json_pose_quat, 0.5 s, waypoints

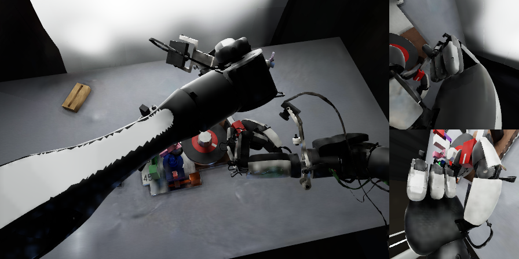R 452 -120 123, 73 24 -64, 33 -94 2, 18, tips 43 95 67, 45 51 72, 27 74 4, 40 74 -9, 51 73 -27. L 505 -41 182, -29 17 -94, 81 -47 -34, 34, tips 35 -103 71, 35 -43 72, 12 -75 5, 24 -77 -10, 38 -77 -26. Camera 224 18 640, 42 -7 -90, -16 -99 0
{"right": {"position": [0.452, -0.120, 0.123], "rotation": [0.063, -0.892, -0.154, -0.420], "gripper": 0.018, "thumb": [0.043, 0.095, 0.067], "index": [0.045, 0.051, 0.072], "middle": [0.027, 0.074, 0.004], "ring": [0.040, 0.074, -0.009], "little": [0.051, 0.073, -0.027]}, "left": {"position": [0.505, -0.041, 0.182], "rotation": [0.151, -0.854, -0.491, 0.085], "gripper": 0.034, "thumb": [0.035, -0.103, 0.071], "index": [0.035, -0.043, 0.072], "middle": [0.012, -0.075, 0.005], "ring": [0.024, -0.077, -0.010], "little": [0.038, -0.077, -0.026]}}

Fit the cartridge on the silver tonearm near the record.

{"right": {"position": [0.453, -0.121, 0.124], "rotation": [0.062, -0.890, -0.154, -0.424], "gripper": 0.000, "thumb": [0.044, 0.095, 0.067]}, "left": {"gripper": 0.040}}
